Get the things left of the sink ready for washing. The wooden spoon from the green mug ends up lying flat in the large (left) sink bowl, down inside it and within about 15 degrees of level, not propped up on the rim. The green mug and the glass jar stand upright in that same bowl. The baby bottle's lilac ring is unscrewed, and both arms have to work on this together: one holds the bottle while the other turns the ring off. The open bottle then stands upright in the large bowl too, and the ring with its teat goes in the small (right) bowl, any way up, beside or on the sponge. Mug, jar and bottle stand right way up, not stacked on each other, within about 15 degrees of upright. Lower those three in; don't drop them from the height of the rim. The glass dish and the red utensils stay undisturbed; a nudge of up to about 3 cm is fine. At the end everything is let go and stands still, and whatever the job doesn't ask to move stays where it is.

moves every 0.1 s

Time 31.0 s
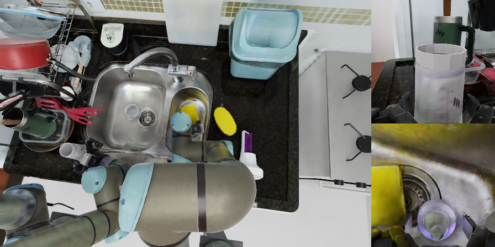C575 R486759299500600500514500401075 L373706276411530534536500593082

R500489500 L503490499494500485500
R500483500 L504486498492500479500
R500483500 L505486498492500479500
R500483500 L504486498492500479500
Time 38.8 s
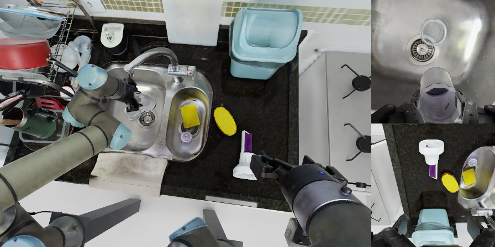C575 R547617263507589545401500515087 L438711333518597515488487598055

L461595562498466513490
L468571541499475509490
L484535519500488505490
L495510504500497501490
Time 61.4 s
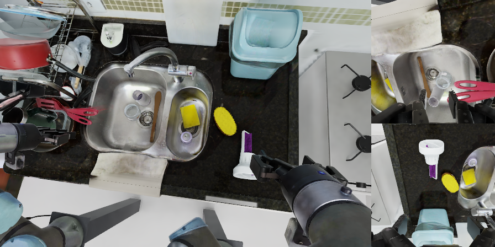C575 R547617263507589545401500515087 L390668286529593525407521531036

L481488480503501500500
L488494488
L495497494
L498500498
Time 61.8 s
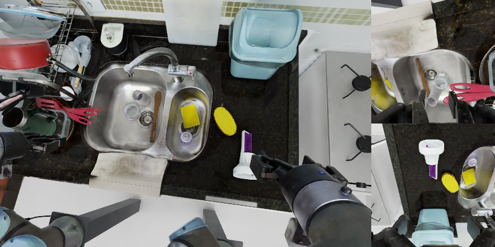C575 R547617263507589545401500515087 L386665281529592526407520532036

hold
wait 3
L496501503501500500500
L484503512504500500500
L465506522507501500500
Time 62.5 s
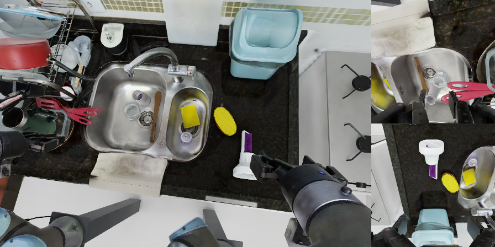C575 R547617263507589545401500515087 L382666284529591529407519532036

L445509529511501500500
L429511529514501501500
L419512525516500502500
L414511517516499505500
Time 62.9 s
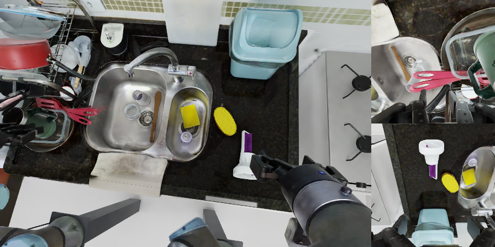C575 R547617263507589545401500515087 L357669293528585544407512536036

L419510508514499506500
L432508500512499506500
L456505498508500504500
L480502498504500502500
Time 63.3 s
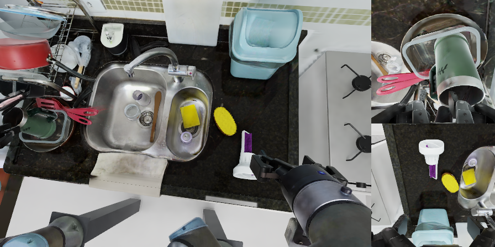C575 R547617263507589545401500515087 L335672294522580556407501536036

L496500500
hold
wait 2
L501503505500500500494
L503506509500500500494
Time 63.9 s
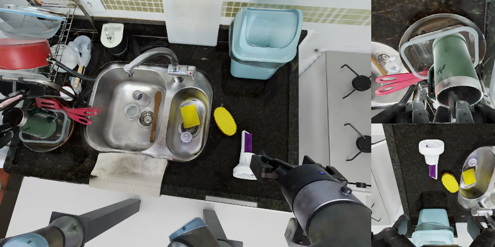C575 R547617263507589545401500515087 L335673295522580556407500536033

L503509513500500500494
L503508513
L503509513
L504509512
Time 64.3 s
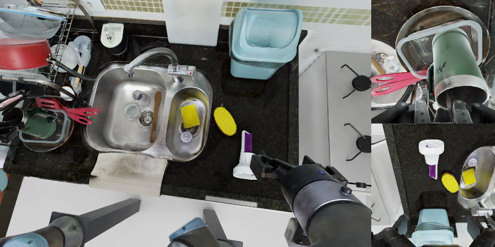C575 R547617263507589545401500515087 L336676299522580556407501536030

L504510511
L503511510
L502510507
L501508505
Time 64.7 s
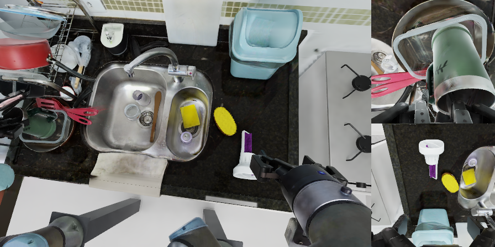C575 R547617263507589545401500515087 L337679302522580556407500536030

L501504502500500501470
L500502501500500501470
L500500500500500500470
L500499500500500500485
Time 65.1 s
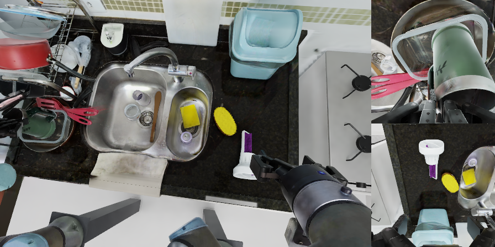C575 R547617263507589545401500515087 L337680303522580556407500536009

L500499500500500500491
L500500501500500500491
L502497497503500499491
L505495493506500499491
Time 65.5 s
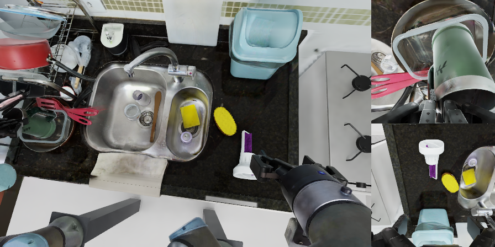C575 R547617263507589545401500515087 L338680302522579558407500536009

L507493488509500499491
L507494488509500499491
L508494488509500499491
L507494488509500499491
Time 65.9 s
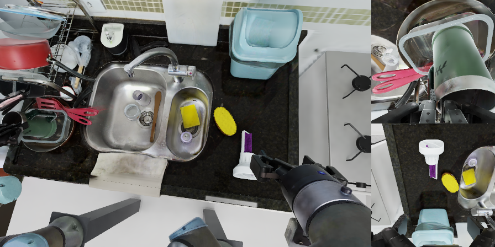C575 R547617263507589545401500515087 L340678298523572566407497536009

L507493489509500499491
L507493489509500499491
L507493489509500499491
L506493488509500498491
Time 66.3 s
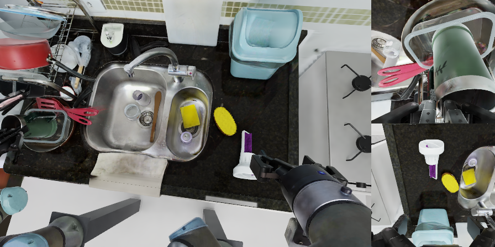C575 R547617263507589545401500515087 L342675295523564573407494535009

L503491489508500498491
L499490490507500499491
L495489492506500500491
L493489493505500500491
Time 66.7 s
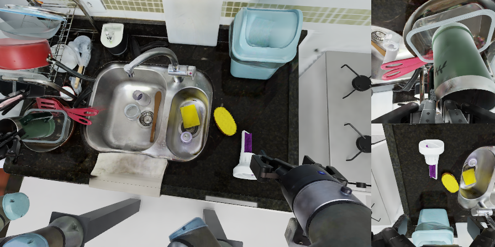C575 R547617263507589545401500515087 L342672291524557579407492535009

L492488494504500499491
L493488494504500499491
L492487494505500499491
L492488494505500500491
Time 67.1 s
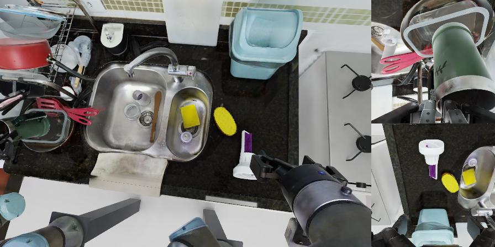C575 R547617263507589545401500515087 L340668289525552581406491534009

L492488494505500500491
L493489494504500500491
L495491497503500500491
L498496499
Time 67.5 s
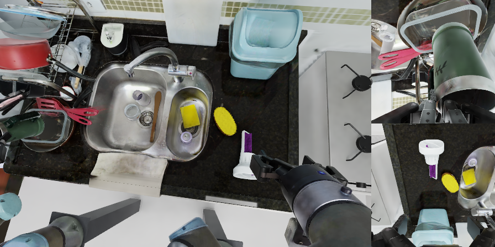C575 R547617263507589545401500515087 L337664287525548584406490533009

hold
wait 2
L504498499500500499491
L516492497499501496491
L532485493497502491491
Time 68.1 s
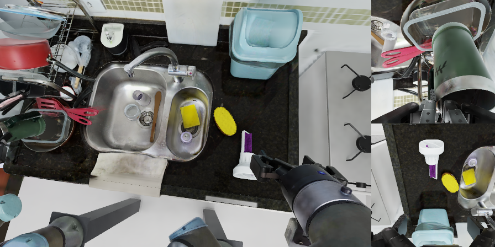C575 R547617263507589545401500515087 L340662286527548584406493534009

L546480489495503488491
L552480483494503486491
L551482479494503486491
L545486477494503486491
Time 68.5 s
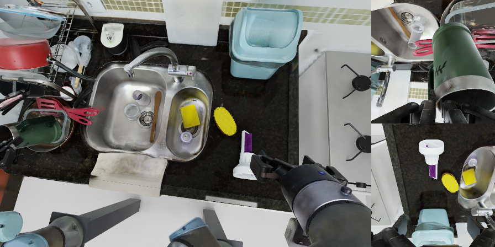C575 R547617263507589545401500515087 L358656280538548579408511538009

L535490480494502489491
L522495486496502493491
L510498493498501497491
L502501498
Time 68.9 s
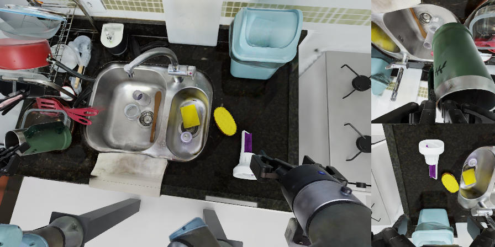C575 R547617263507589545401500515087 L366653276544548576410521539009

hold
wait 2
L505499505498501499491
L519497520492503497491
L540495539483506495491
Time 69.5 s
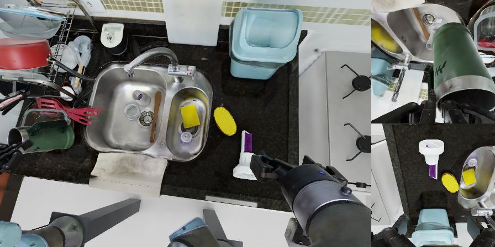C575 R547617263507589545401500515087 L370653280547552572412525539009

L563496554476508495491
L583500558472509497491
L597506553471508500491
L599511541473507502492
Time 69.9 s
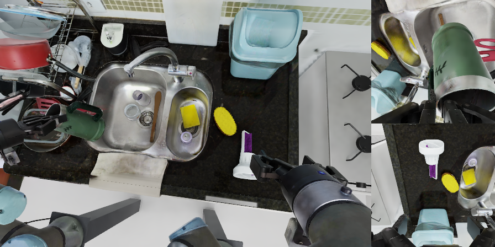C575 R547617263507589545401500515087 L399654299555570545417541537009

L587513527479506504491
L560510515487504503492
L528504506494502502491
L506501502
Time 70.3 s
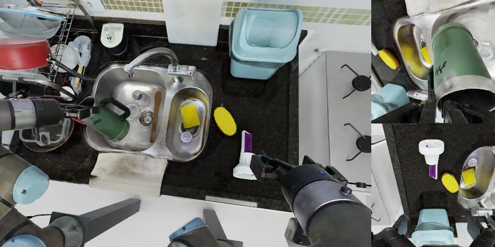C575 R547617263507589545401500515087 L419657305554578531417544534009

hold
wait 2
L502506503500499501491
L507524509500498504491
L514549517499495509491
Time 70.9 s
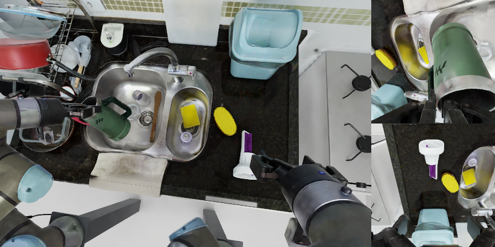C575 R547617263507589545401500515087 L420662307551580532415542533009

L520574522499494514491
L523590523500492517491
L522599519503492518491
L520600512505491519491
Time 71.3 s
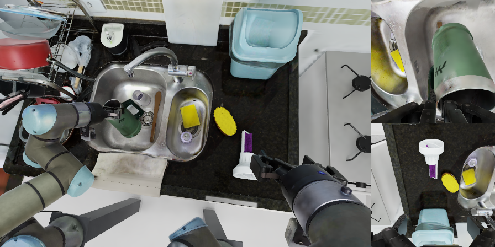C575 R547617263507589545401500515087 L428693315531588537406523524009

L515594505507492518491
L510582500508493517491
L505567497508495514491
L502549496507496511491
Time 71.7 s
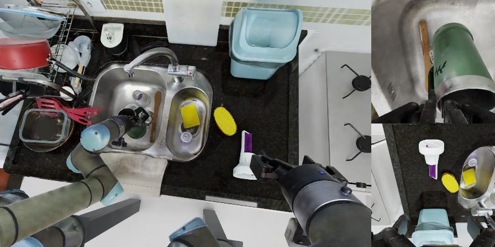C575 R547617263507589545401500515087 L432722315510588547402502518009

L500530496505497506491
L499513498503499503491
L499503499
hold
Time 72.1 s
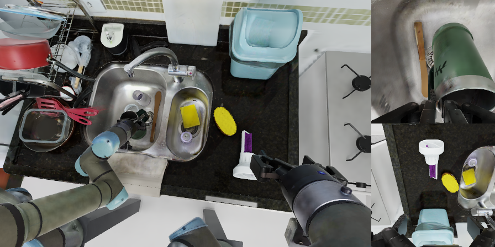C575 R547617263507589545401500515087 L432727314506586550401497516009

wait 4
L499504499
L499508499
L499511499
L499511499
